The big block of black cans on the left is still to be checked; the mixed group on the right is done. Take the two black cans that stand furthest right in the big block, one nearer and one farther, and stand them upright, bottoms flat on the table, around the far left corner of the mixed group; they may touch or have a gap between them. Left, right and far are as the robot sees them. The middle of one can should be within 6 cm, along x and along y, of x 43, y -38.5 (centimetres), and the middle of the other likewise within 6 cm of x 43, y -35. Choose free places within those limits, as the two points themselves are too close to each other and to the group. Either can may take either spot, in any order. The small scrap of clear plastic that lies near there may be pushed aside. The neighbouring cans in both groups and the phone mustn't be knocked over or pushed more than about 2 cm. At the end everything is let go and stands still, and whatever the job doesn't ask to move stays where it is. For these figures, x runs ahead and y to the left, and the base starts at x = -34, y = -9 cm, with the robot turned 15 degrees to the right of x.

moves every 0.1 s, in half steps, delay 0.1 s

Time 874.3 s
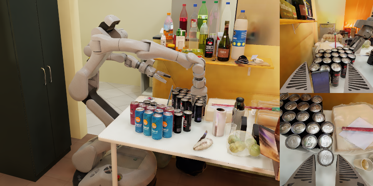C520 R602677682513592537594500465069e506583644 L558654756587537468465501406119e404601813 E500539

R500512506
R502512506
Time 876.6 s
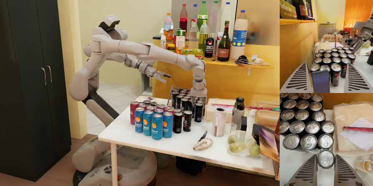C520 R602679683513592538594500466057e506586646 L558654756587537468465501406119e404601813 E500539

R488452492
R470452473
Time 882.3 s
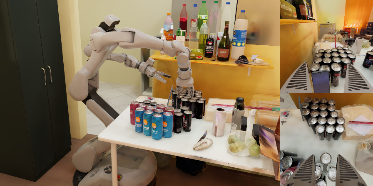C520 R575656666513592538594500466071e484562612 L558654756587537468465501406119e404601813 E500539

hold
hold
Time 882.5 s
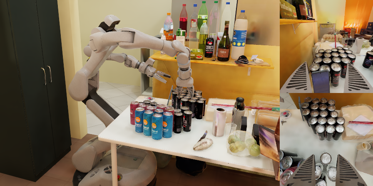C520 R575656666513592538594500466071e484562612 L558654756587537468465501406119e404601813 E500539

hold
hold
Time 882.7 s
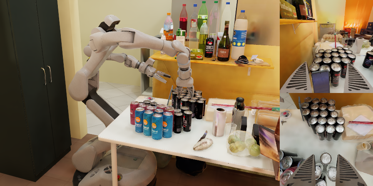C520 R575656666513592538594500466071e484562612 L558654756587537468465501406119e404601813 E500539

hold
hold
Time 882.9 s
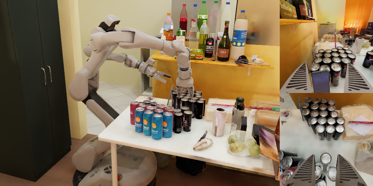C520 R575656666513592538594500466071e484562612 L558654756587537468465501406119e404601813 E500539

done
